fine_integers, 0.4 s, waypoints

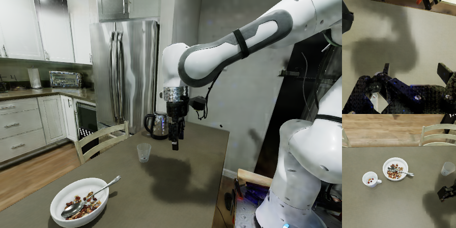R 389 74 221, -16 0 -99, -18 98 3, 88. Camera 224 526 497, 40 -86 -31, -89 -44 8
38874,7399,22138,2660,-29675,-272,8800

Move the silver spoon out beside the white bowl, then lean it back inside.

52442,19752,21298,2784,-30751,-142,8800
